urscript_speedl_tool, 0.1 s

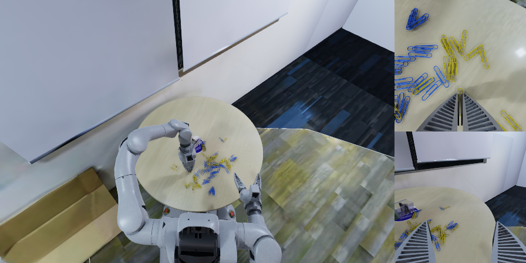R 276 1152 495, 3 34 94, 100 1 -4, 119. L -45 1297 591, 6 98 -21, -96 0 -26, 5. Camera 1317, 0 83 56, 100 0 0

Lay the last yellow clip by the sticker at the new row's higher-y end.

speedl(in_tool([0.000, 0.000, 0.000, 0.00, 0.00, 0.00]), a=5) # right
rq_move(2) # right
speedl(in_tool([-0.007, 0.082, -0.076, 0.00, 0.00, 0.00]), a=5) # left
rq_move(245) # left
